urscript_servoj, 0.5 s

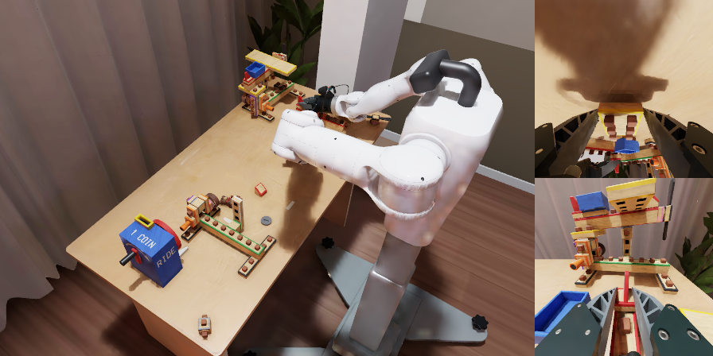R joints -42 -33 -1 -59 90 -27 -2, 594 -439 61, 96 0 -29, 0 -100 -1, 22. L joints 6 -95 36 -67 65 -23 -15, 452 -187 31, 29 -41 -86, 82 57 0, 63. Camera -79 816 1036, 39 -58 -71, -83 -56 0
servoj([-0.7409, -0.5757, -0.0136, -1.0217, 1.5676, -0.4676, -0.0331]) # right
rq_move(186) # right
servoj([0.1029, -1.6639, 0.6321, -1.1762, 1.1350, -0.3983, -0.2595]) # left
rq_move(56) # left

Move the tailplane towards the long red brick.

rq_move(182) # right
servoj([0.1408, -1.6877, 0.6428, -1.1288, 1.1461, -0.3872, -0.2536]) # left
rq_move(169) # left
